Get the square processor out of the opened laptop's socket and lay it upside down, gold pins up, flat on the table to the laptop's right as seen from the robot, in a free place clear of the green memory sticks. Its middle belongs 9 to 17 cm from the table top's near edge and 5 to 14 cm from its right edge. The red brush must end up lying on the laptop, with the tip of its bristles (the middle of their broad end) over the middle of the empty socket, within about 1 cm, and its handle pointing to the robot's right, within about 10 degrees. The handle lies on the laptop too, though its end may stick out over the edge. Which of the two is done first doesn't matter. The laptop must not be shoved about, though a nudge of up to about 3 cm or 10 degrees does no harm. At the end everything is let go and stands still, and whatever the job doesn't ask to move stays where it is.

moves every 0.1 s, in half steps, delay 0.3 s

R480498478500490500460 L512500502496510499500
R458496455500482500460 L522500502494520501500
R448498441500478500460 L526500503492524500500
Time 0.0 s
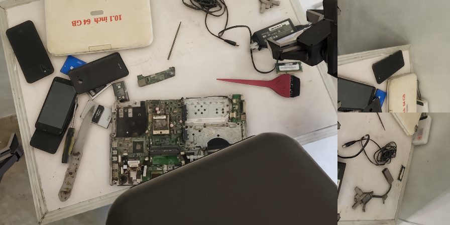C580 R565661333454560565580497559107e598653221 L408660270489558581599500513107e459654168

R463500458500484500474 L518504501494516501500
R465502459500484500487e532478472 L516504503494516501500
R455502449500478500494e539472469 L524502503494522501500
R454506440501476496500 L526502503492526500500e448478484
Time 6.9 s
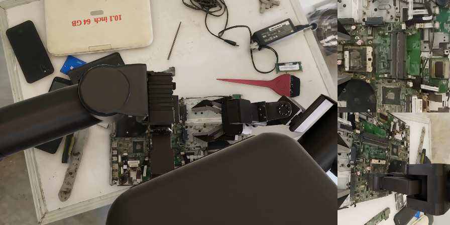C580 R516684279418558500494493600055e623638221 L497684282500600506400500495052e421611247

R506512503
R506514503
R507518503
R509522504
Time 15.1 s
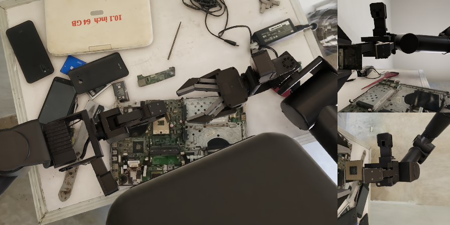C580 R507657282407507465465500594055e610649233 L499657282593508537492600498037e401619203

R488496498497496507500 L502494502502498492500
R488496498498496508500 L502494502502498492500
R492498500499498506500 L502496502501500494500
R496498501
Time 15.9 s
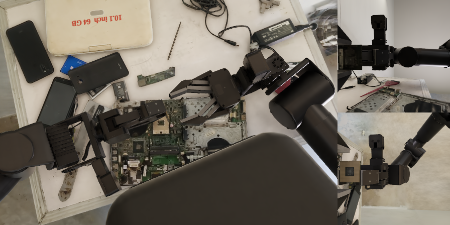C580 R504656281408501462462500593055e607651234 L499656282593501538499600499037e402620203

hold
hold
hold
hold
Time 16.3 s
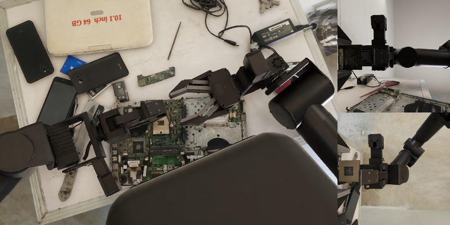C580 R504656281407500462462500593055e607651234 L499656282593501538500600499037e402621202

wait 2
R491500496
R485500495
R483500495
R486498497
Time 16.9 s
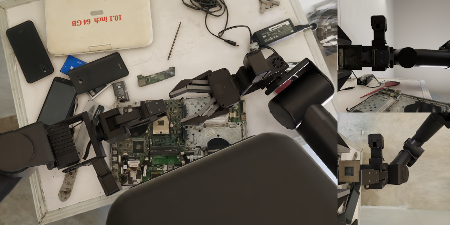C580 R504656281408500462462500592055e606651234 L499656282593500538500600499037e402621202

R488498498
R490500498
R489500496
R489500496
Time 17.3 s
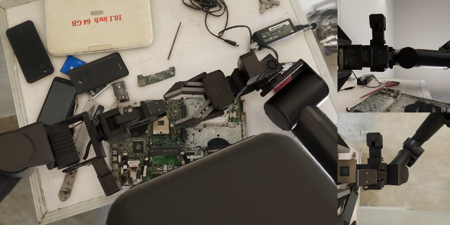C580 R501656280408500462462500592055e605652234 L499656282593501538500600499037e402621202

R492500498500500500494
R498500500500500500494
R500500502500500498488
R500502500500500498488
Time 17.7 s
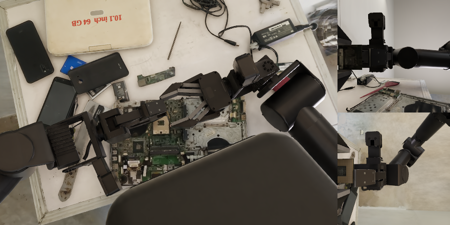C580 R499656279408500462462500592053e604652234 L499656282593501538500600499037e402621202

R500500500500502500488
R500502500500502500488
R500502500500500500489
R500500502500500500491
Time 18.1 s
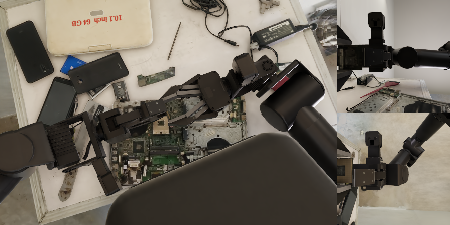C580 R499656279408500462462500592038e604652234 L499656282593501538500600499037e402621202

R500500502500500500494
R500500500500500500494
R500500500500500500504
hold
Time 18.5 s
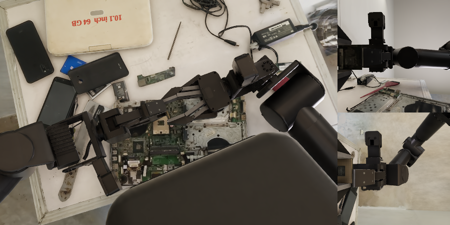C580 R499656279407500462462500593037e604652234 L499656282593501538500600500037e402621202

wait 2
L500500500500500500514
L500500500500500500512
L500500500500500500509
hold
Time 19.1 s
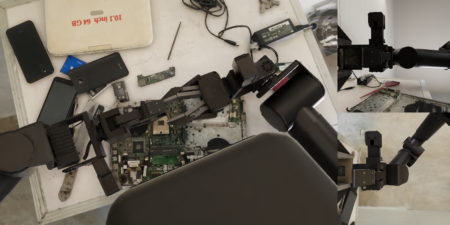C580 R499656279407500462462500593037e604652234 L499656282593501538500600500043e402621202

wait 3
R527502509505500487500 L471500492
R553504518509502473500 L442500485
R550502516511502476500 L441506491
R551504512508500477500 L442502493
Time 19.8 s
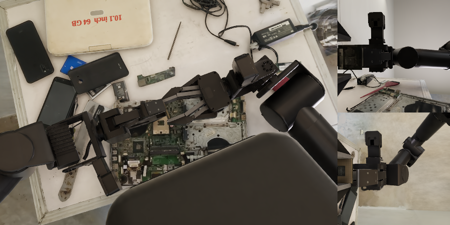C580 R500656280408503462462501592037e606651235 L498655281593499537501600499048e402620201

R562508514509500473500 L437500488
R560506514511500476500 L438502492
R561506512508500477500 L444502493
R567508511509500475500 L441500491
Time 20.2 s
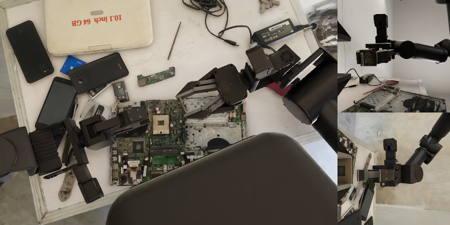C580 R511657284409522464463501593037e615646237 L487656278593500537501600499048e399616198

R571508514509502473500 L439500490
R571510512509502475500 L440500493
R573512510509500475500 L441500491
R575512510509500473500 L439500490
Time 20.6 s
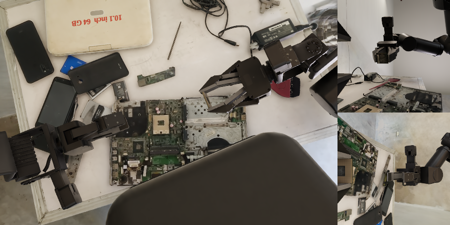C580 R526658287415541467465501594037e625638238 L475656275593500537501600499048e397612194

R546506505505500483500 L460500496
R546508505505500485500 L460500496
R562512506506500479500 L453498491
R575514510509500475500 L441500491
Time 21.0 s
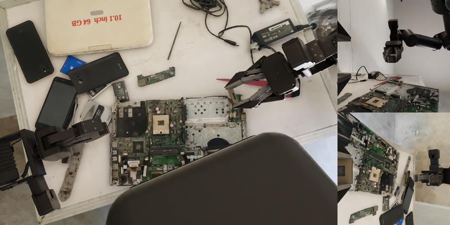C580 R537660289421554470466501594037e631631237 L467656273593500537500600499048e396609192

R548510503505500485500 L460498496
R546510503505500485500 L481500502
R560514505506500479500 L493498503
R574516508509500475500 L495498503
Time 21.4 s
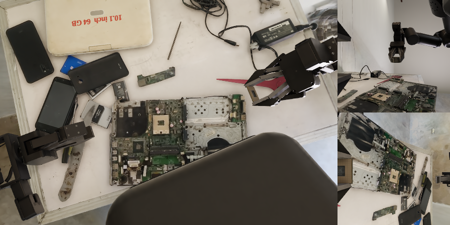C580 R550662291430566474467502594037e636626234 L459656270593500537500600499048e396607191

R544510502505500485500 L495498503
R544512502505500485500 L496498501
R560518505507500477500 L496498501
R568520507507500475500
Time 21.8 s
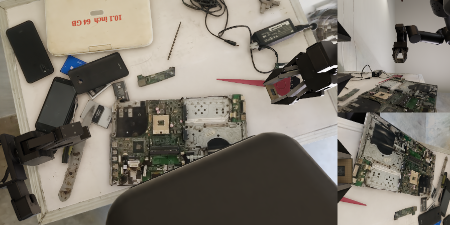C580 R560665293438575477467502595037e638622232 L458656271593500537500600499048e396607191

R566522505509500473500
R570526505510500471500
R557522501507500477500e518464493
R555526502507500475500e517462497
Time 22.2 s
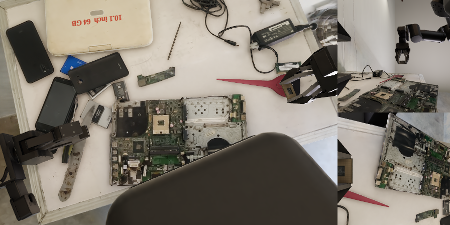C580 R574669295454587484469501595037e641617229 L458656271593500538500600499048e395607191

R562534504510500467500
R541526500507500477500
R533528498507500477500
R536536501510500471500
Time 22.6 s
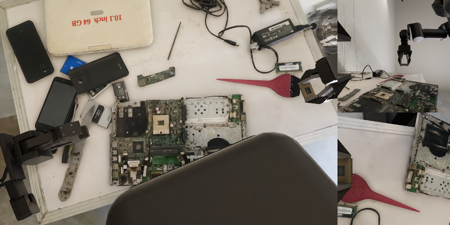C580 R586675297471595490470501595037e643611228 L458656271593500538500600499048e395607191

R523528494504498478500
R511528494503498482500
R509530498506500481500
R505528493503498482500
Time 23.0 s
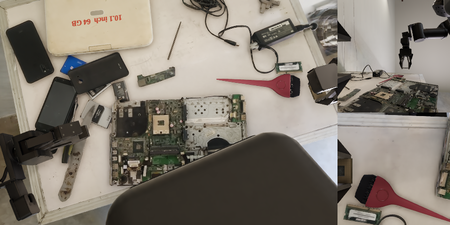C580 R592680297486599495471500596037e644608229 L458656271593500538500600499048e395607191

R503522494503498484500
R501520496502498492500
R497516495
R498512498
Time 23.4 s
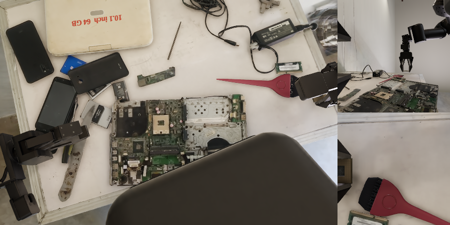C580 R594686298499600500471500596037e645607233 L458656271593500538500600499048e395607191

R498510500
R498512500
R498512500
R498510500500500498500
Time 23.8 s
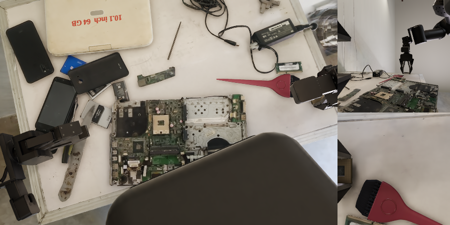C580 R594688297499600500471500596037e645606235 L458656271593500538500600499048e395607191

R498506500500500498514
R498502500500498500508
R498500500500498500505
hold
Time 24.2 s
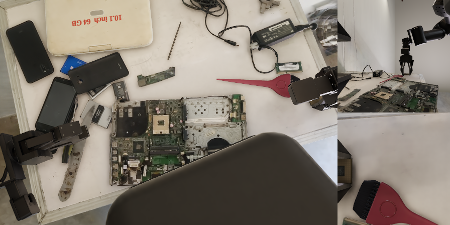C580 R594690297500600500471500596042e645607236 L458656271593500538500600499048e395607191

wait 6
R498480502500492500500
R496460501500484500500
R495458503500472500500
R493468503500464502500
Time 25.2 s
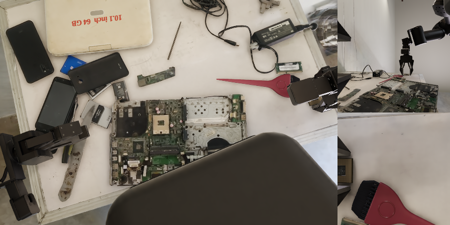C580 R594689297500600500469501595045e645606236 L458656271593500538500600499048e395607191

R493474503500462500500
R495474503500464500500
R493476505500462500500
R493478507500462500500
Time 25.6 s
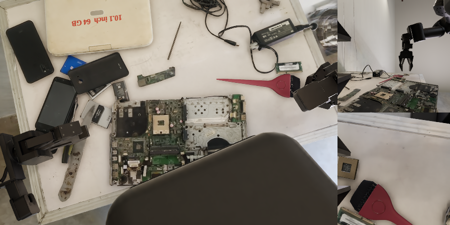C580 R591681297499600500444500583045e646602236 L458656271593500538500600499048e395607191

R491484506500462498494
R491488506500464498494
R489490506498462500488
R489492506498462500488
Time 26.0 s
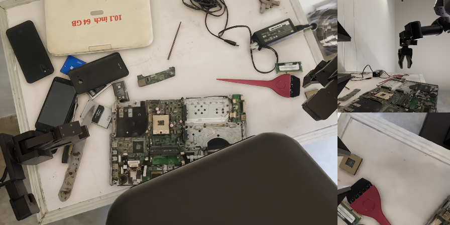C580 R589677298499600499425500567044e647600240 L458656271593500538500600499048e395607191

R488494508500462500488
R486496508500462500493
R486498508500462500500
R484498507500462500500
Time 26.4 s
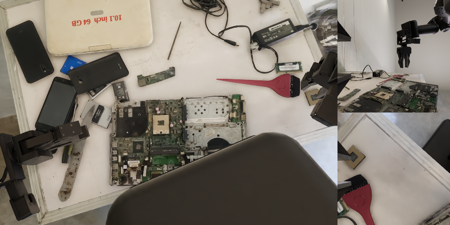C580 R586676299499600498410500543029e647597246 L458656271593500538500600499048e395607191

R484498509500462500500
R484498509500462500500
R486498510500460498500
R484498509500460498500
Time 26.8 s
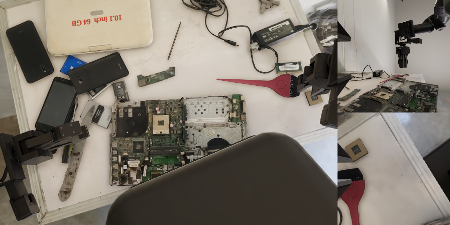C580 R582676299499600497401500514026e645593256 L458656271593500538500600499048e395607191

R484498511500462500500
R484498509500462500500
R484498509500462500500
R482498509500460500500
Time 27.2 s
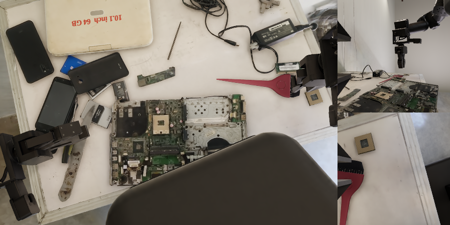C580 R579676300500600497401500489026e643590265 L458656271593500538500600499048e395607191

R482498509500460498500
R480498508500462498500
R480498508500462498500
R482498509500462498500
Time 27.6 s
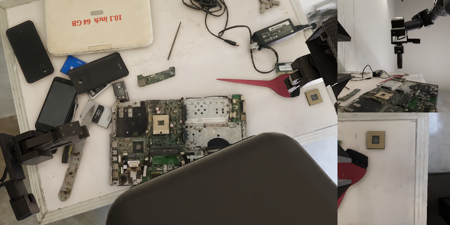C580 R576675301501600497408500461026e638586275 L458656271593500538500600499048e395607191

R480498510500460500500
R478498510500460500500
R478500510500462498500
R480502508500462498500
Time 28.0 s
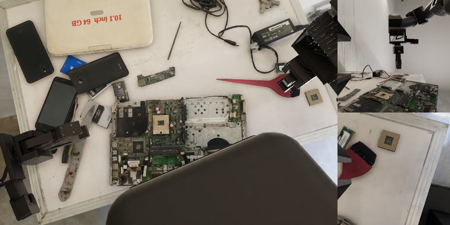C580 R572676303502600497422500437026e632582284 L458656271593500538500600499048e395607191

R482502507500460500500
R482502507500460500500
R481504504500462498500
R483506503500462498500
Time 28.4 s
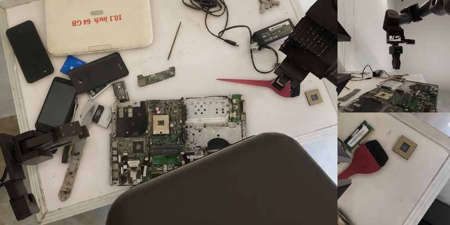C580 R568676304503600498442500418026e624579292 L458656271593500538500600499048e395607191

R485508501500462500500
R487508502500466500500
R492506500498476498500e479488514
R494506501498482498500e481488513
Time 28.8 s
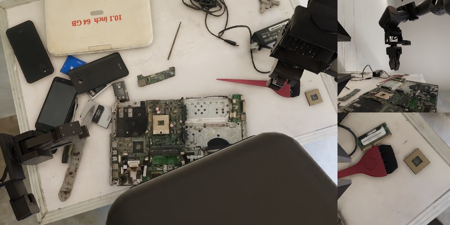C580 R564678305504600499467500406026e619577297 L458656271593500538500600499048e395607191

R493506505502482500500
R493506503502480500500
R492508498500480500500
R496504499498488500500
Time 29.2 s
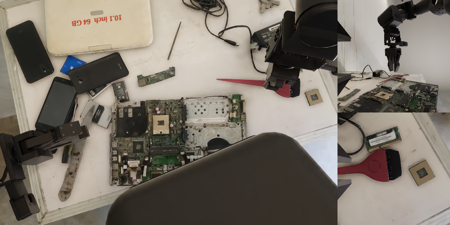C580 R563679306505600500482500402026e615577299 L458656271593500538500600499048e395607191

hold
hold
hold
R499514504
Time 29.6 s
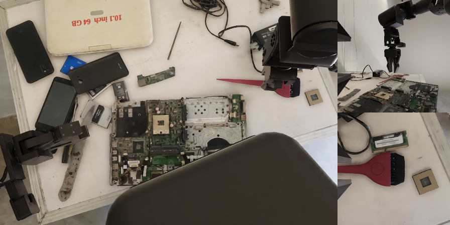C580 R562680306505600499491500400026e614577300 L458656271593500538500600499048e395607191

R497524506
R498528502
R498524500
R500516500
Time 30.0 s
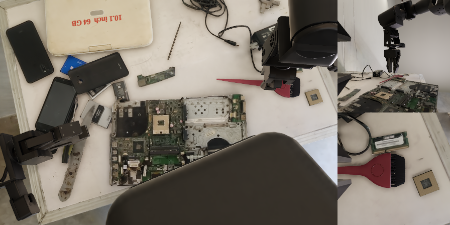C580 R561683306505600500491500400026e613577301 L458656271593500538500600499048e395607191

R500512500
R500512500
R502514500
R502514500
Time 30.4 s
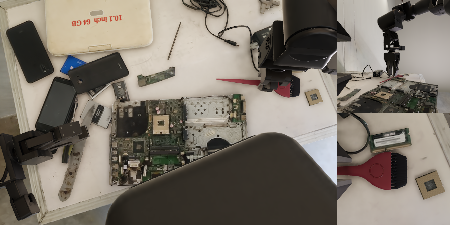C580 R561686306505600499491500400026e612579302 L458656271593500538500600499048e395607191

R500512500
R500512500
R502508502
R502504500500502498492
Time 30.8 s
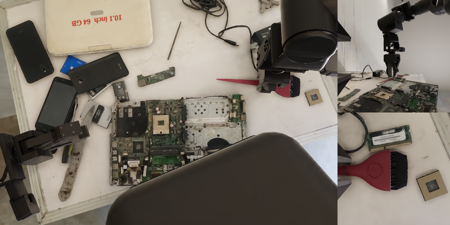C580 R561688306505600499491499400026e611580302 L458656271593500538500600499048e395607191

R500502500500502500492
R500502502500500500485
R500500502500500500487
R500500500500500500490
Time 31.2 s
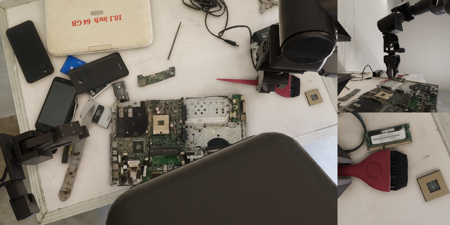C580 R561689306505600499491500400020e610580302 L458656271593500538500600499048e395607191

R500500500500500500493
R500500500500500500493
hold
hold
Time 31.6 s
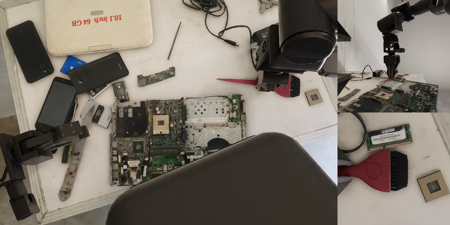C580 R561689306505600499491500400017e610580302 L458656271593500538500600499048e395607191

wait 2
R500470500500508500490
R500440500500514500490
R493428507504524503490
R489432506504534503490
R485454503502540500490
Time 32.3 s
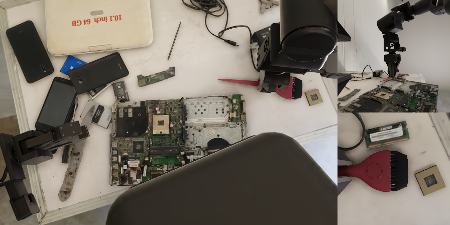C580 R561682305506600498483499401017e612578301 L458656271593500538500600499048e395607191

R481472504502540500490
R480488498502538500490
R477492493502538500490
R476496489500538500490
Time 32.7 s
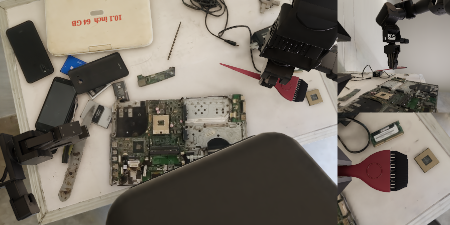C580 R558674304504600497460499409017e614575300 L458656271593500538500600499048e395607191

R473498491500538500490
R473500491500538500490
R472500486500538500490
R473502483498538500490
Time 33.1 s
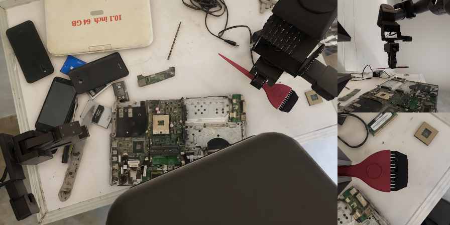C580 R553673303503600496435499424017e614575300 L458656271593500538500600499048e395607191

R473502483498538500490
R475502483500538500490
R475502483500538502490
R473502483498538502490e500500500
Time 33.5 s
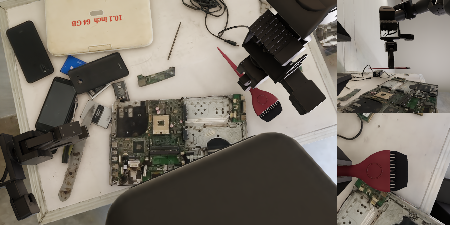C580 R546673300502600496415499448017e614576300 L458656271593500538500600499048e395607191

R473500483498538500490e495500503
R476498485500538500490
R476500485500538500490
R478500486500538500490
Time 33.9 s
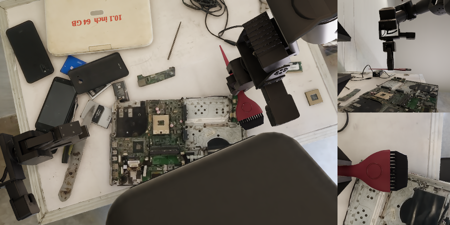C580 R541673298500600495404498471017e615577300 L458656271593500538500600499048e395607191

R477500483500536500490
R477500483500536500490
R477500483500538500490
R475500483500538502490
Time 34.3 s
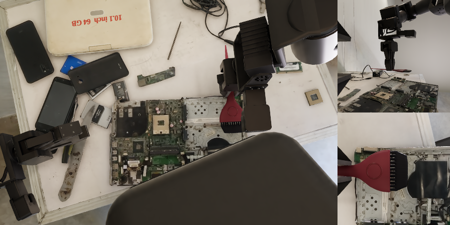C580 R536673295498600496400498503017e613579301 L458656271593500538500600499048e395607191

R475500483500536502490
R474498485500536502490
R474498485500536502490
R473500483500536502490
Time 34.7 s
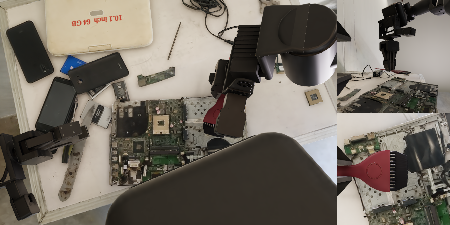C580 R531673293497600497405498532017e609582303 L458656271593500538500600499048e395607191

R471500482500536500490
R469500482500536502490
R467500481500536502490
R473504481500536502490
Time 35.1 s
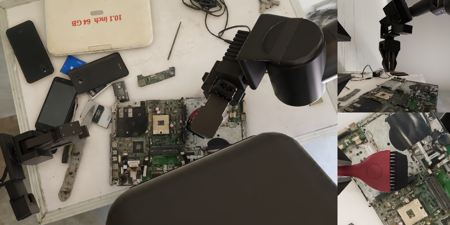C580 R527673292496600499416497555017e603587306 L458656271593500538500600499048e395607191

R473506481500536502490
R479510482498538502490
R479512484497538504490
R482514501502540502490e446476516
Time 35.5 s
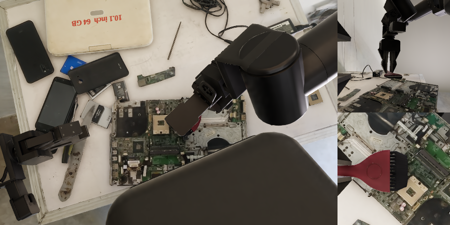C580 R523674290496600502434496575017e594596308 L458656271593500538500600499048e395607191

R483516503504542501490e453490511
R485514501504542501490e464498507
R488512500502532502490e475496505
R491512502502520502490
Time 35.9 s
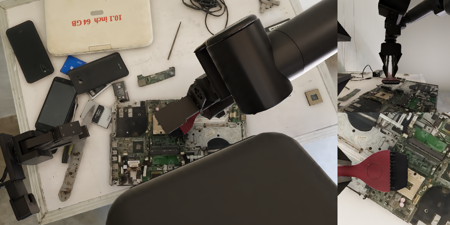C580 R521678288495600501449497586017e588599309 L458656271593500538500600499048e395607191

R497512506500508498490
R498510502e491476506
R498512500e493468507
R503510505502502500490
